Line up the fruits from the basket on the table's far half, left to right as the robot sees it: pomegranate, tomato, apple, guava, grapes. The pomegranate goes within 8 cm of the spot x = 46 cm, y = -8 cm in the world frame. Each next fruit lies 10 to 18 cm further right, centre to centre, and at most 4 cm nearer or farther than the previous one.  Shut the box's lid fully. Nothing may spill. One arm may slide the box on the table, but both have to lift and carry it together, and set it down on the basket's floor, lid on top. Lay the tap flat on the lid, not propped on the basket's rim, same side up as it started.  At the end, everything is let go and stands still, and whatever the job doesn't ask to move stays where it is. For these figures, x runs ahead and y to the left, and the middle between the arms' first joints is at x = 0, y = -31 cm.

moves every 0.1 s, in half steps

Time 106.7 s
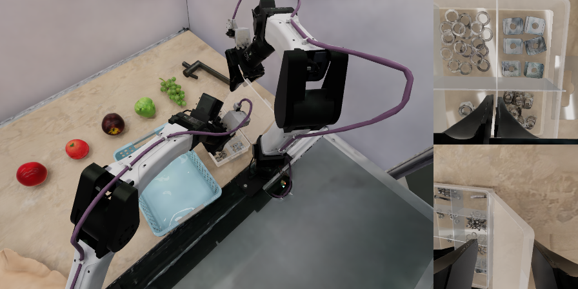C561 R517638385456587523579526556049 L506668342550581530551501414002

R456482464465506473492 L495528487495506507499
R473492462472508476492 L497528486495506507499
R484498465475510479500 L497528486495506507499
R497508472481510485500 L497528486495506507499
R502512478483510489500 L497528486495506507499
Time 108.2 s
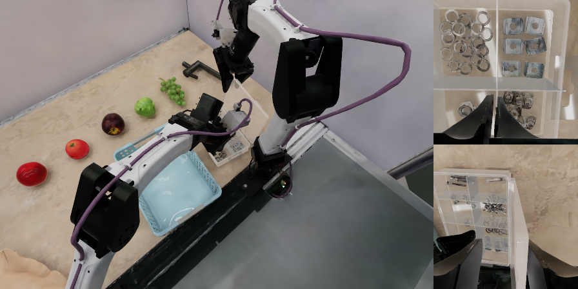C561 R512635380468594511584523549041 L506668342550581530551501414002

L497528486495506507499
L497528486495506507499
R494498510502494499500 L497528486495506507499
R488498520504488498500 L497528486495506507499
R473496548507474492500 L497528486495506507499
R462496570510460488500 L497528486495504507499
R457500556513432482500 L497528486495504507499
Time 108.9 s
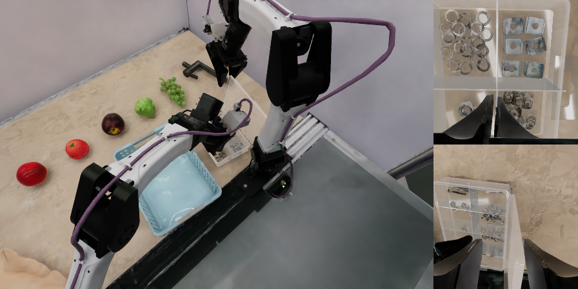C561 R506634387470595509579519559041 L506668342550581530551501414002

R460508532516410478500 L497528486495506507499
R468516490515388476494 L497528486495506507499
R473518471516374474494 L495528487495504507499
R480526463515368476492 L497528486495504507499
R484532461515366476500 L497528486495506507499
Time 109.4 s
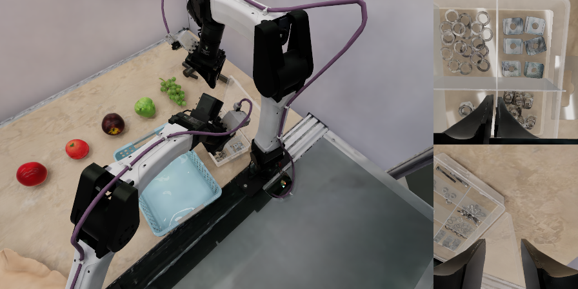C561 R497637386478598500526505596033 L506668342550581530551501414002

R495550460510372481500 L497528486495506507499
R505568454507378483500 L497528486495506507499
R513576459506392490500 L497528486495506507499
R509576470508404498500 L497528486495506507499
R502570487509432504500 L497528486495506507499
